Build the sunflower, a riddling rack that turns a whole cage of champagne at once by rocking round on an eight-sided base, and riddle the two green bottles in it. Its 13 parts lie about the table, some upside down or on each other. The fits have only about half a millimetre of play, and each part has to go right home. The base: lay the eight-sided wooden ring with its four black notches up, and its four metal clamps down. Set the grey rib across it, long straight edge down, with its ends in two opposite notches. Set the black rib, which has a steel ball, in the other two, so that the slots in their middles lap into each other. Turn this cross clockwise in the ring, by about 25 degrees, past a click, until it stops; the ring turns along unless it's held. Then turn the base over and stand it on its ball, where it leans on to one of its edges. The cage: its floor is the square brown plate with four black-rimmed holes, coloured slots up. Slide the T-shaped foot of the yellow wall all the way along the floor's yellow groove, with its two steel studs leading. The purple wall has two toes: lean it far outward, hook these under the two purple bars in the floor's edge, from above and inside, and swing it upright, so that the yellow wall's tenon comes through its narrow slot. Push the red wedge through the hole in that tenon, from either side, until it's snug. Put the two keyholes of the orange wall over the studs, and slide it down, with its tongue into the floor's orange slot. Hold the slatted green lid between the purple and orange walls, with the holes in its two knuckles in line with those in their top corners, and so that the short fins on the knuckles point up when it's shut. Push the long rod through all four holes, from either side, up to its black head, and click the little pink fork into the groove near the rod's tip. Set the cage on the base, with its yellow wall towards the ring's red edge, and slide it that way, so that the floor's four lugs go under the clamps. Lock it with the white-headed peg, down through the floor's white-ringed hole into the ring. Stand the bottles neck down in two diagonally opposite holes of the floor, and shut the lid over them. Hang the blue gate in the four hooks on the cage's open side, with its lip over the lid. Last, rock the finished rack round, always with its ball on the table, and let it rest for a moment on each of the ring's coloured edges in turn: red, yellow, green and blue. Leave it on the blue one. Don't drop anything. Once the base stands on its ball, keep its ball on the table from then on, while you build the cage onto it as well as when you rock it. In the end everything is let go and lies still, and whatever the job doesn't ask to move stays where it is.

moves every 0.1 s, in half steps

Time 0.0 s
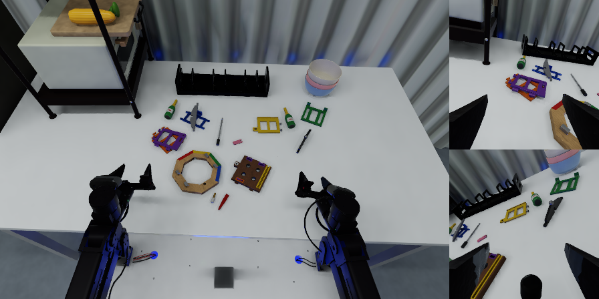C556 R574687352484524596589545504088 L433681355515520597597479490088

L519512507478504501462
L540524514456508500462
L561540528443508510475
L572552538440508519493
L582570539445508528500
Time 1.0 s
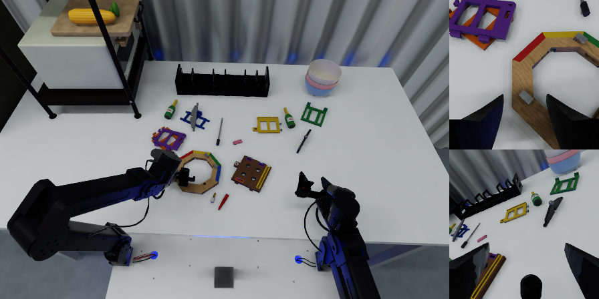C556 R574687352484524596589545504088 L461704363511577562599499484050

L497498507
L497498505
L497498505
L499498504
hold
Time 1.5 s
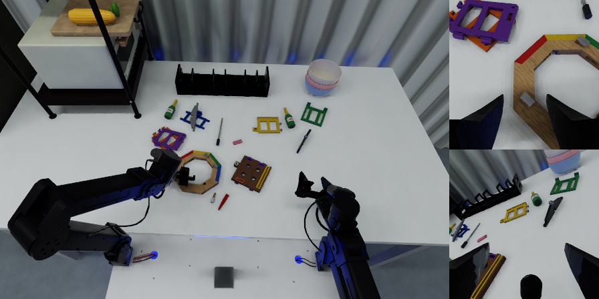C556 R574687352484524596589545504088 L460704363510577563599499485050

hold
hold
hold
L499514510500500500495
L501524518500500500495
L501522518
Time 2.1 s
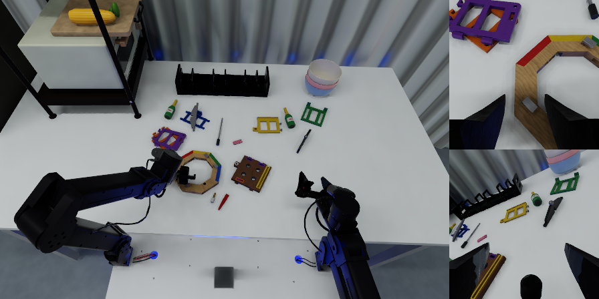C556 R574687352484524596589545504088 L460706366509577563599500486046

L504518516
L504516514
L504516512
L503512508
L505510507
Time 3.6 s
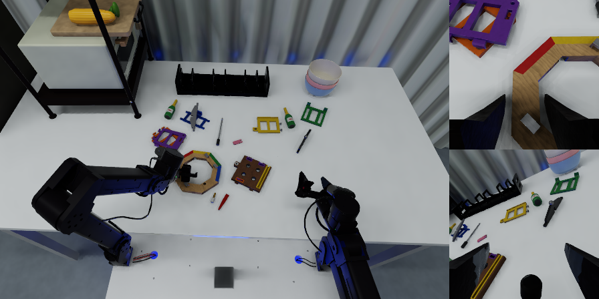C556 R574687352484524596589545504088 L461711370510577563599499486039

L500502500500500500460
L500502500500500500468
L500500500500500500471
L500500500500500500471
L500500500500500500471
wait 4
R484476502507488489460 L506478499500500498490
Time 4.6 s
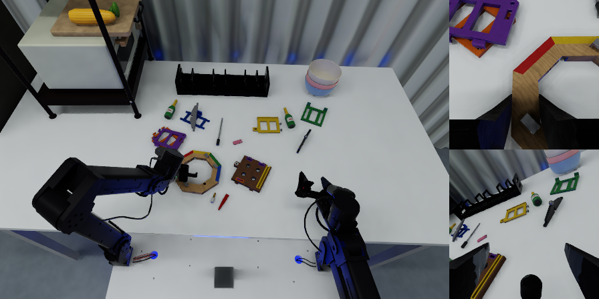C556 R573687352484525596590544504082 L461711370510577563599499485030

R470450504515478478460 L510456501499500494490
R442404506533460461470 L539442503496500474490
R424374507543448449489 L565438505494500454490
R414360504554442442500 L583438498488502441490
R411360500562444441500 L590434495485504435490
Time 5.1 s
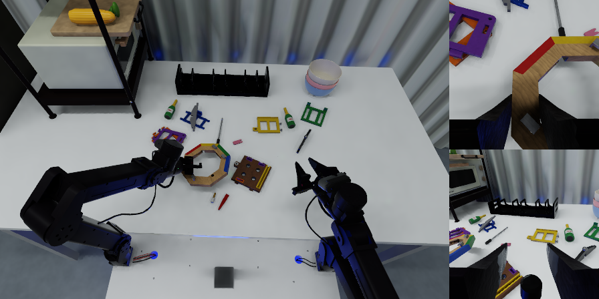C556 R559665354458509590591506542046 L472700370530575558595473485030

R413366496568448440500 L589424489483506434490
R414368492572450441500 L589416485481506434490
R416374490577454445500 L584408480477510437490
R415382488580456448500 L581404474475512439490
R417392485582460454500 L574398465471516439490
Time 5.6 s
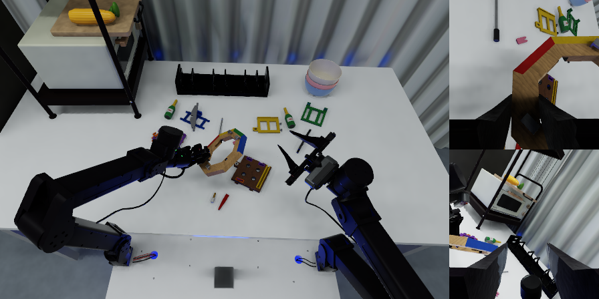C556 R540636353427489567560442556046 L490682365566562543571431489030

R421396483587462457500 L567392460470518442490
R424408480587466461500 L560388451468522446490
R428418478588470467500 L551388446469524450490
R445442482571478476500 L542388440467526454490
R460460486554484484500 L535388436466530456490
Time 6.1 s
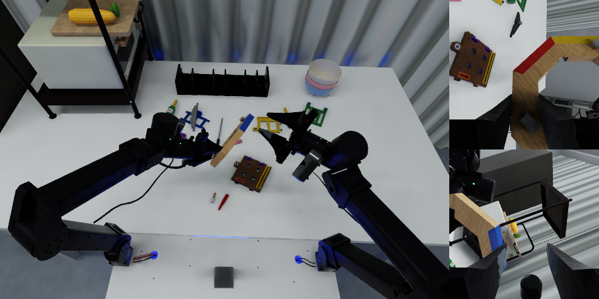C556 R524618350410478536530406517046 L502660355590539518540408502030

R479480491529490490500 L524404444473526465490
R489492495512494496500 L515422451478524475490
L508452473490514485490
L504474485497508492490
R498504502 L501486494
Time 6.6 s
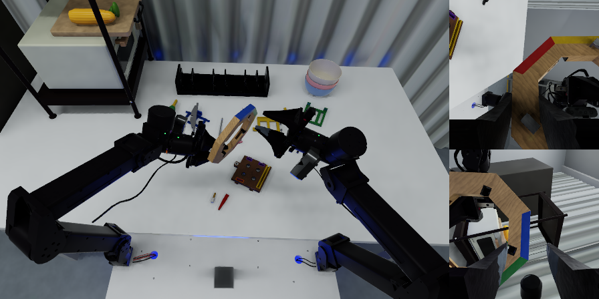C556 R522615349408476531527404508046 L504649348596529503528405510030

R498504502 L501486494
L501486494
L501486496
L501488496
L502492498
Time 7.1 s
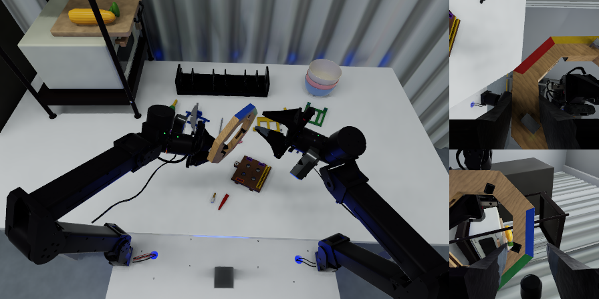C556 R522616349408477531527404509046 L504648348596528503527404510030

L502494498
L500496500
hold
hold
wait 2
R484498502
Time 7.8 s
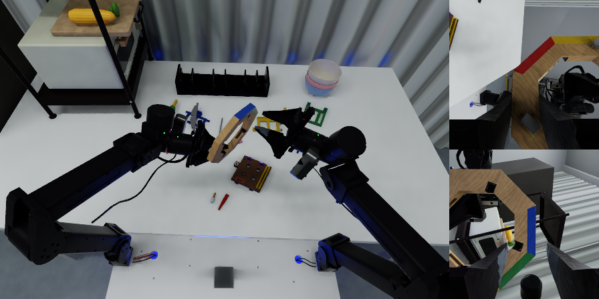C556 R522616349408477531527404510046 L504648348596527502527404509030

R470494504
R473496506
R479496507
R483496506
R483494506
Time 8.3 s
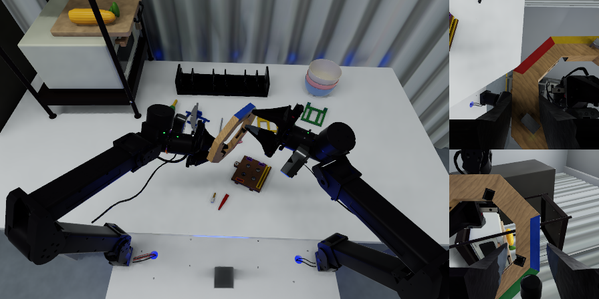C556 R516615349407478530527404511046 L504647348596527502527404509030

R487496506504502501500
R487496508
R487494508
R487492506
R490492503
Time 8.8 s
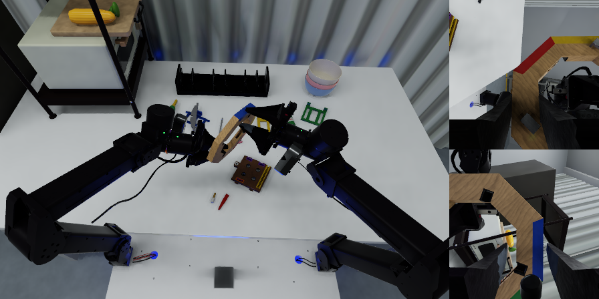C556 R512614350407477529527404510046 L504647348596527502527404509030

R497494505
R501496504
hold
hold
hold
R500498502502502500460
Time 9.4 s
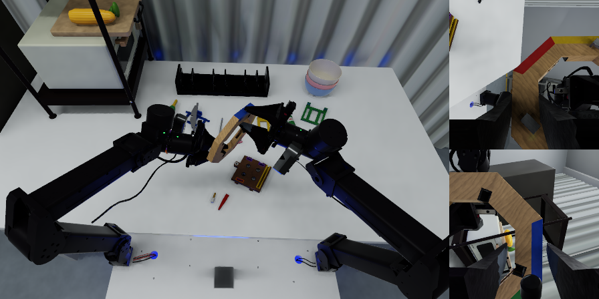C556 R512614351407477530527404509039 L504647348596527502527404509030

R500498500500502500460
R500500500500502500468
R500502500500500500471
R500500500500500500471
R500500500500500500471
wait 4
L502500500500500500516
L500500500500500500516
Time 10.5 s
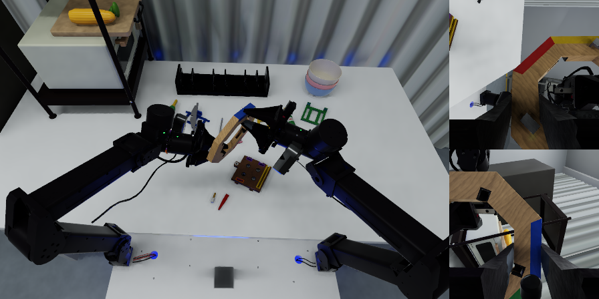C556 R512614351408477530527404509030 L504647348596527502526404508036

L500500500498500500514
L500508498
L500508498
L500508500
L500506500
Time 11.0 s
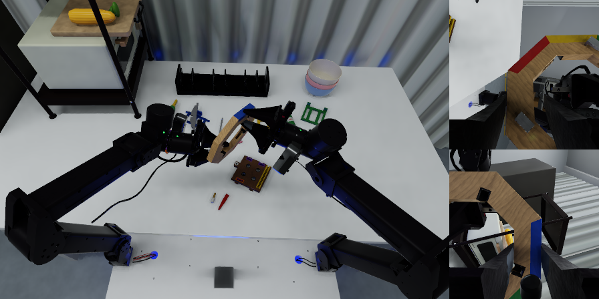C556 R512614351407477530527404509030 L504647348596527502526404509044

L478500499
L455492498
L445486498
L449486495
R516494526486506500490 L471492494
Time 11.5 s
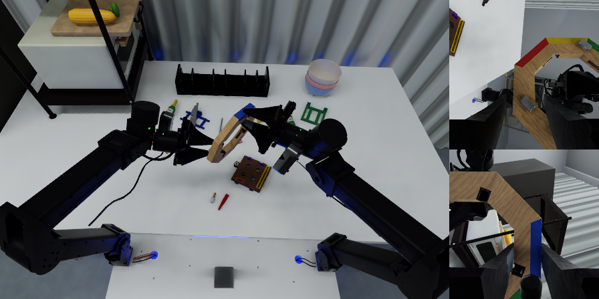C556 R512614351408477531527404509030 L495645348596527503527404510044

R531488550474512500490 L489496495
R551482572458520502490
R562480580448522503490
R574484580442524506490
R579488574441524508490
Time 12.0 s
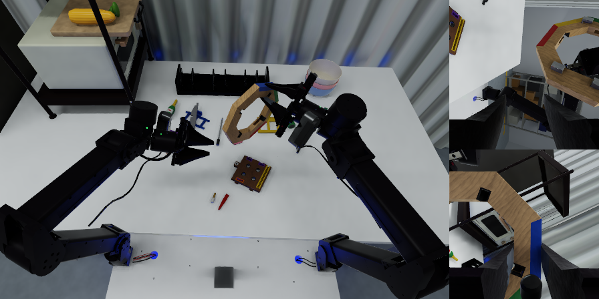C556 R527608368416488553534412533030 L494644347596527502527404510044

R579494561439524513490
R578498554440524517490
R573506546440524519490
R569514545440524521490
R558524540441524525490
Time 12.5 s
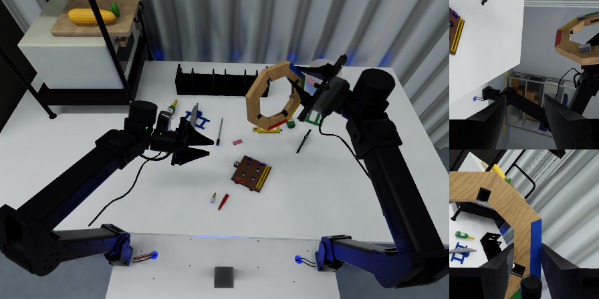C556 R545608381430505572553437556030 L494644347596527502527404509044

R552530539441524527490
R540540539443524528490
R532548538443524528490
R521560537443524528490
R516566538445524528490
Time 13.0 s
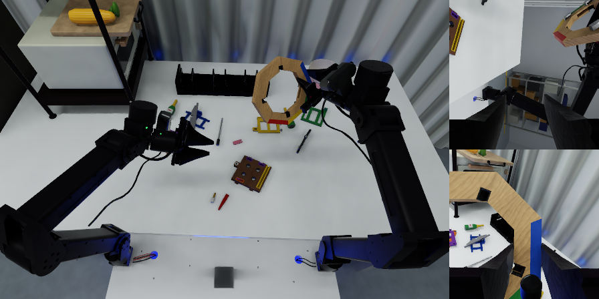C556 R554619391444526579575476561030 L494644347596527502527404509044

R505574538445526528490
R495580537447526526490
R484590533447528524490
R478596531449528521490
R471600526452528519490
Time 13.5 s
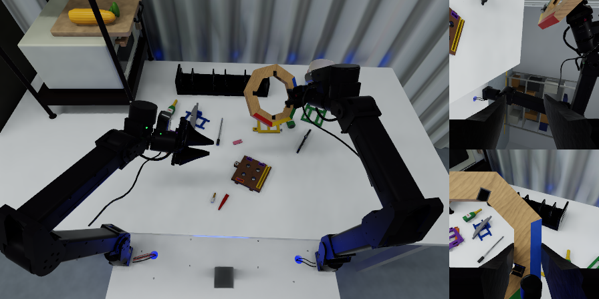C556 R552640399456550575589511544030 L494644347596527502527404509044

R467602521454528517490
R462604514457528512490
R459608508457528508490
R458608500460528504490
R455606496462526501490
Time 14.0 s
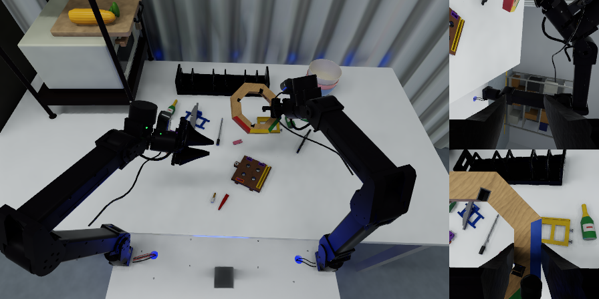C556 R543665401470572563595525517030 L494644347596527502527404509044

R450600489467524499490
R445598486469522494490
R436590479474516490490
R430586474476510487490
R421572471480500487490
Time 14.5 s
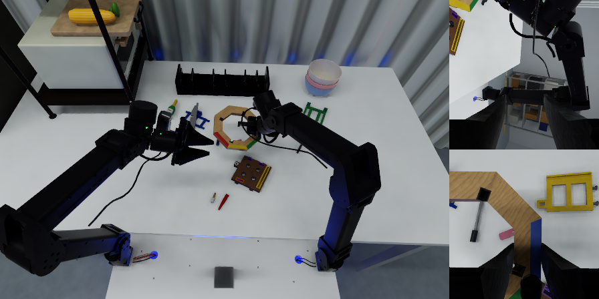C556 R529688396484586549599517501030 L494644347596527502527404509044

R417562467484492486490
R412554462486484484490
R409552458486480484490
R410548452488476484490
R414548448490474483490
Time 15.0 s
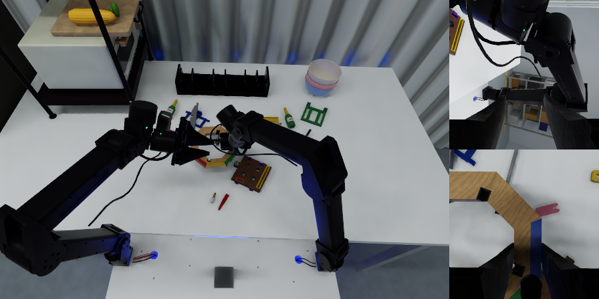C556 R508700386489592538599506515030 L494644347596527502527404509044

R431540453492478485490
R446534461492482487490
R477518481495490493490
R495510493497496494490
R502504500
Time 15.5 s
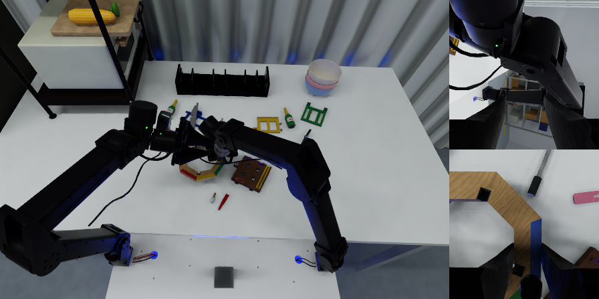C556 R499704380491593535597500525030 L494644347596527502527404509044

R502504500
R502506498
R502506498
R502504498
hold
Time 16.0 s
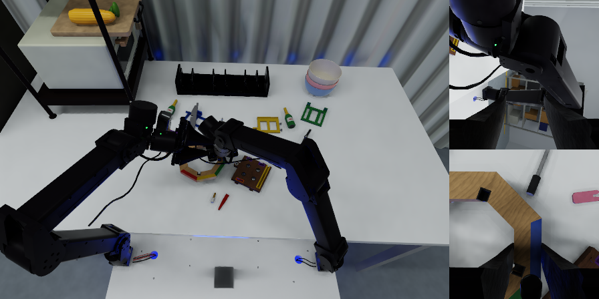C556 R499705380492594534597499525030 L494644347596527502527404509044

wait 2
R498508500
R498514500
R498518500
R498520498
R498514498
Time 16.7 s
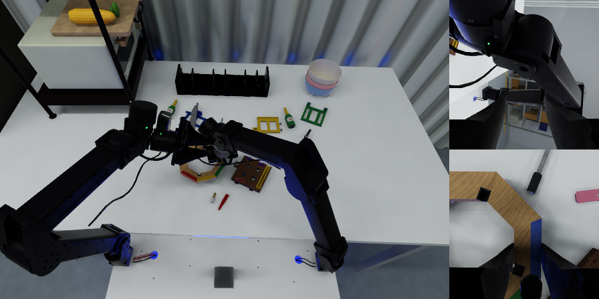C556 R499707380492594534597499525030 L494644347596527502527404509044

R498514498
R498514498
R498514498
R498508498
R498504498
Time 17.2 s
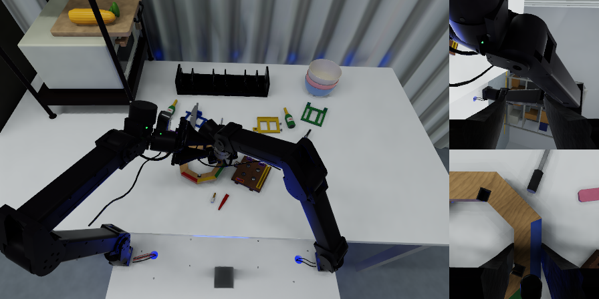C556 R499709380492594534597499525030 L494644347596527502527404509044

R498504498
R498504498
R498504498
R499502496
hold
hold
